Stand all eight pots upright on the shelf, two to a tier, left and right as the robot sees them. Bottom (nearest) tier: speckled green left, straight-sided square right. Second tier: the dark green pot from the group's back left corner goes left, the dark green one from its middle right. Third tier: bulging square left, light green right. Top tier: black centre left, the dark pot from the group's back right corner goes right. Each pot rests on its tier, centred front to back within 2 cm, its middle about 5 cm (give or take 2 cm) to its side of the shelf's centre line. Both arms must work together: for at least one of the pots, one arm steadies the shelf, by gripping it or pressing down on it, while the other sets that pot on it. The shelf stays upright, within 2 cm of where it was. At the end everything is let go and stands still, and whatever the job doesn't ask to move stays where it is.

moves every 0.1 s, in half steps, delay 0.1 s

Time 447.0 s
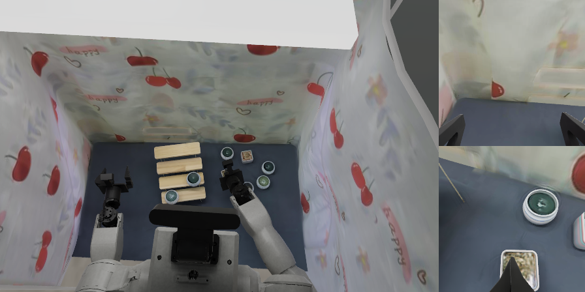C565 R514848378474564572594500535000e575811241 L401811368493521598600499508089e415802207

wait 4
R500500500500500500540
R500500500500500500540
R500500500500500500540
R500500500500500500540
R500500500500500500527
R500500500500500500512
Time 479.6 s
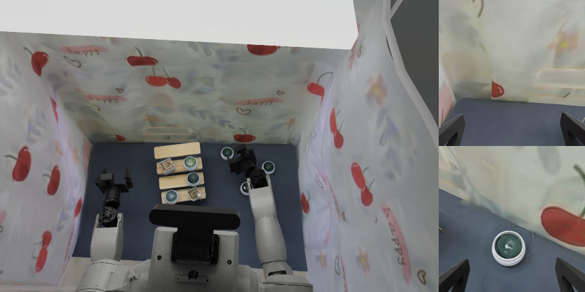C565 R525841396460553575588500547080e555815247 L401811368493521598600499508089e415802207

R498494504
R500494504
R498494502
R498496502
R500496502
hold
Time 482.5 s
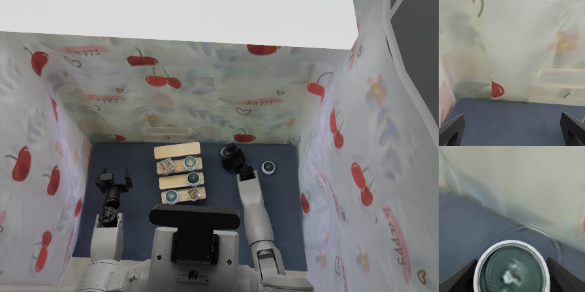C565 R516867410460552575588500547063e546814263 L401811368493521598600499508089e415802207

R495438482
R492424462
R495420448
R492422432
R490430428
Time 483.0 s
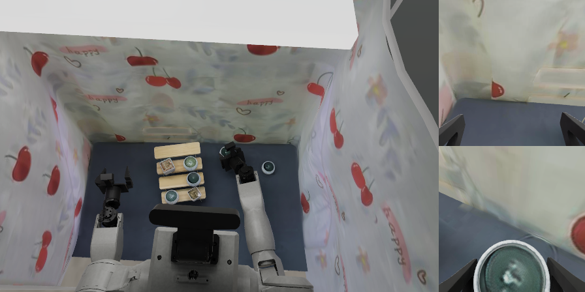C565 R514852404459552575588501547063e547815256 L401811368493521598600499508089e415802207

R487434423
R485434423
R487436421
R487438419
R489440417
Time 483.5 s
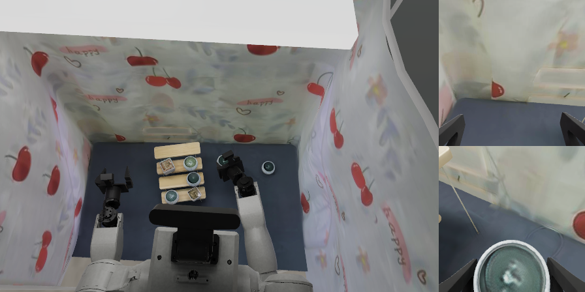C565 R510833385459552575588501547063e548815237 L401811368493521598600499508089e415802207

R487442417
R487442417
R487442415
R493466446
R501490480
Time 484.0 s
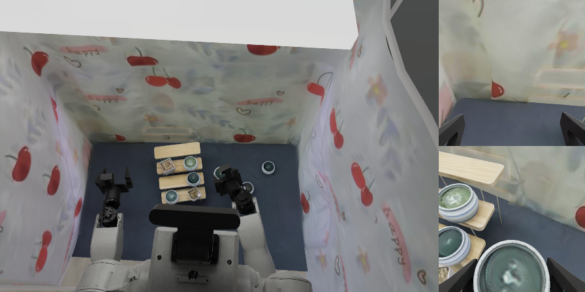C565 R507819365459552575588501548063e548812221 L401811368493521598600499508089e415802207

R504500500
hold
hold
R504500502
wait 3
R494498502e500500504
R478494507502500500490e505502512
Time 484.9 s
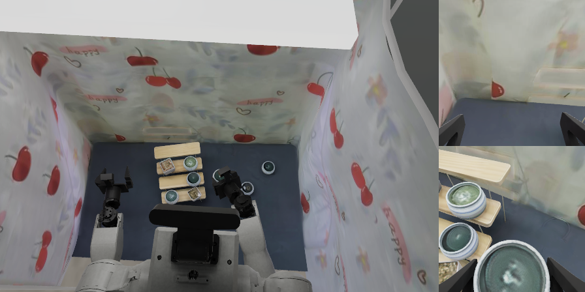C565 R506818363459552575588501548063e549812219 L401811368493521598600499508089e415802207

R457488513506498504490e511504521
R429482514508492508490e518506531
R419484515508492508490e524508541
R413484513508494508490e531508548
R406488508508494508490e533506554
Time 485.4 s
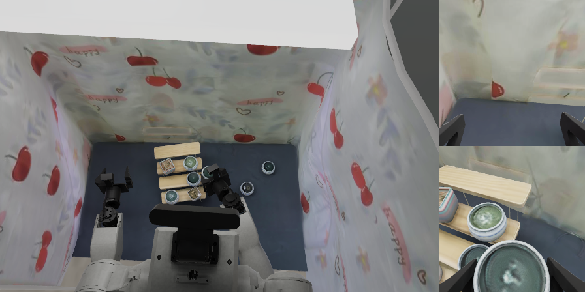C565 R492815366456546577587501550063e552813225 L401811368493521598600499508089e415802207

R404496500506494506490e538504558
R411508493502494504490e540502560
R421520487e542500562
R435530482500498498490e542498560
R446542475496500496490e542496558
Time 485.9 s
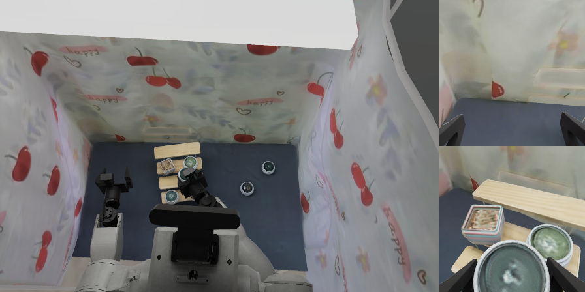C565 R468817363451543576585504553063e561814239 L401811368493521598600499508089e415802207

R460548474494502494490e539494554
R474550475496502492490e537492550
R487548477496502492490e535492542
R497544480496502492490e530492534
R501534486496502494490e522494525
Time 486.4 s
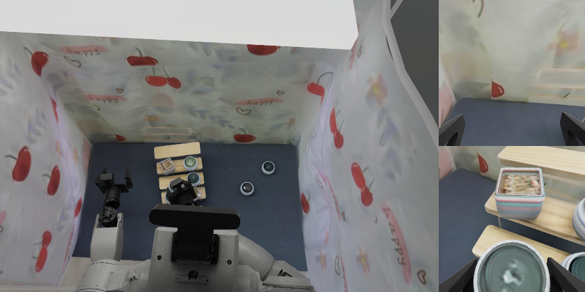C565 R459830355455550574586502551063e570812250 L401811368493521598600499508089e415802207

R504518494e513496515
R502506500e504498508
hold
hold
hold
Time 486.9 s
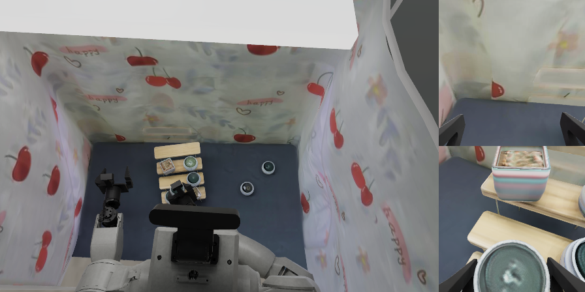C565 R460835354457552573586500551063e572812253 L401811368493521598600499508089e415802207

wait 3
R481506513
R464514526
R454516539
R452512541
R468508534
R479504525
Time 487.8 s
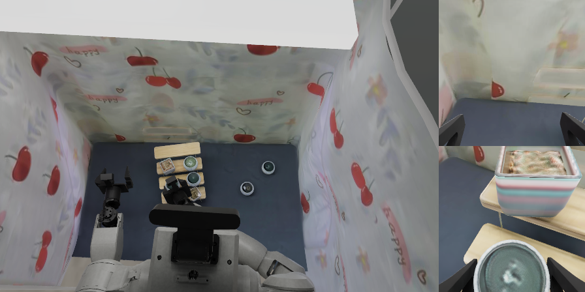C565 R453839361457552573586501550063e566813258 L401811368493521598600499508089e415802207

R491504515
R494502508
R496502504500500498514
R496502500500500498514
R496502500500500500513
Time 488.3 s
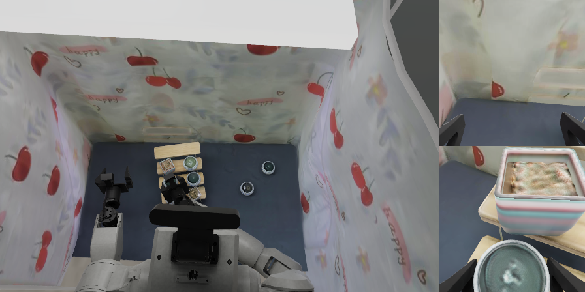C565 R451839364457552574586501550068e563813261 L401811368493521598600499508089e415802207

hold
hold
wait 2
R505492490
R513482481
R526464470
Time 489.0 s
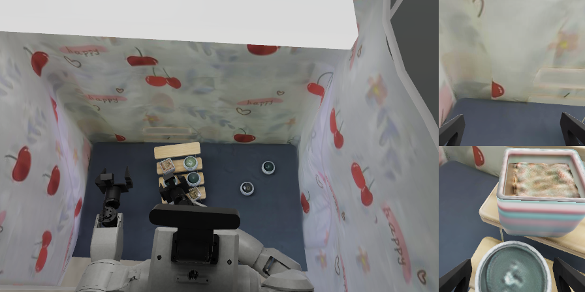C565 R451838363457552574586500550075e563813260 L401811368493521598600499508089e415802207

R536448462
R542444461498500498507
R544438469498500500507
R541432478
R541430480
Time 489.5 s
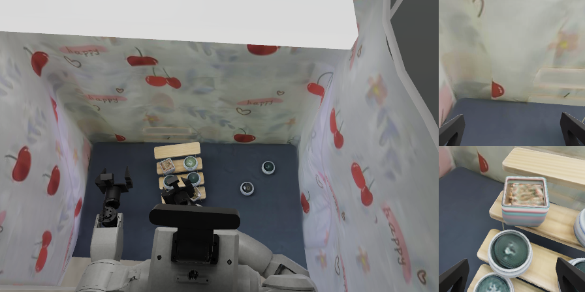C565 R457826356456552573586500551081e569812256 L401811368493521598600499508089e415802207

R525460486
R510490491e516496503
R504508496e510496507
R504506498
R504500502
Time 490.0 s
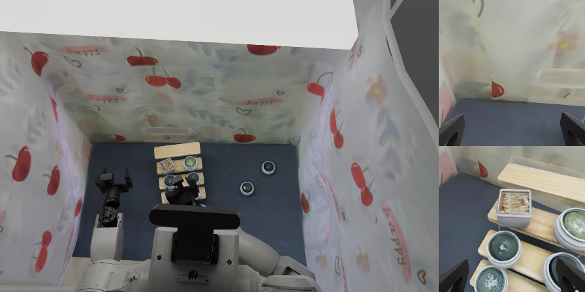C565 R462816353456552573586501551081e574811254 L401811368493521598600499508089e415802207

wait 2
R504502504e502500500
R509502510500502502500e498500494
R513504515500504504500e495502484
R522506525502506506500e492504474
R526512527502506508500e488506467
R534518528501506510500e488506459
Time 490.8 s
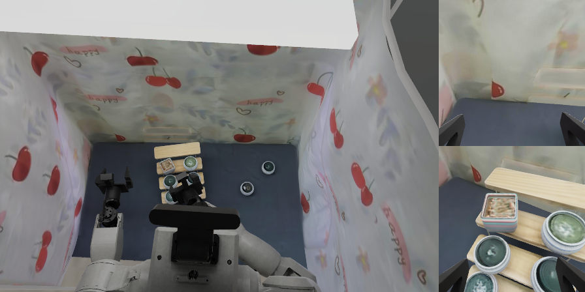C565 R467816358457549575587503548081e574811252 L401811368493521598600499508089e415802207

R544522531501508512500e483506453
R554526533503510510500e483504447
R562536528502510508500e483504443
R569542522502508508500e480502439
R581548517502508506500e482500435
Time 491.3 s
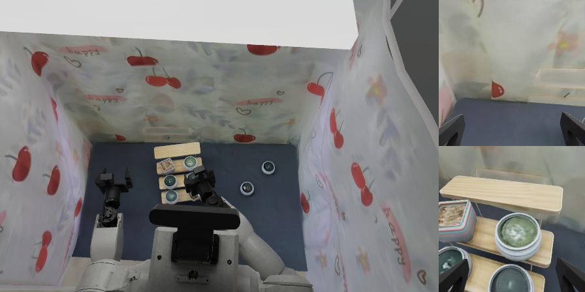C565 R481821368458542581590508542081e571812241 L401811368493521598600499508089e415802207

R589556509500508502500e482498433
R592562498500506500500e482496433
R596564490e482492431
R601570480498504498500e484490433
R600572470498504494500e484488435
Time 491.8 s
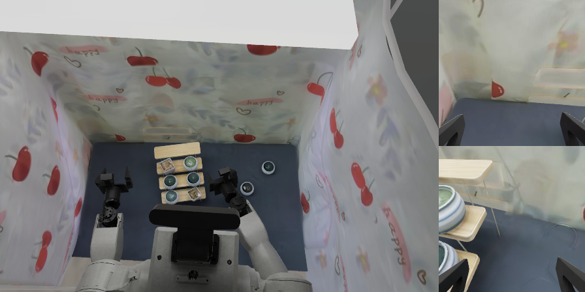C565 R507833372462539584592508538081e568811226 L401811368493521598600499508089e415802207

R594572460498502494500e486486437
R589568455496502494500e486486441
R583564451494500492500e487486447
R575558449494498492500e487486451
R561550452494498494500e489488459
